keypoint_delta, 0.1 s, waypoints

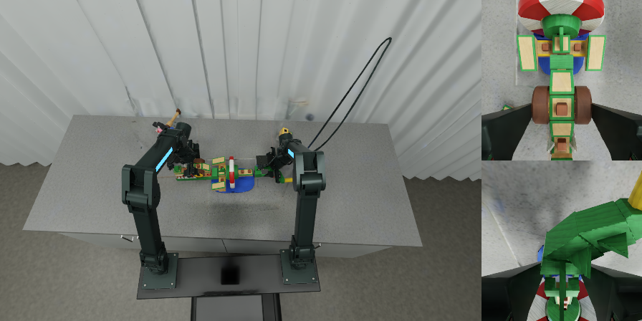R 110 1049 491, -48 88 -1, 4 1 -100, 44. L -192 956 474, 27 96 1, 4 0 -100, 71. Camera 1137, -1 89 46, 100 1 0

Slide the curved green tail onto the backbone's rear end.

R499497499497500478497499514 L500500500499501515501499486
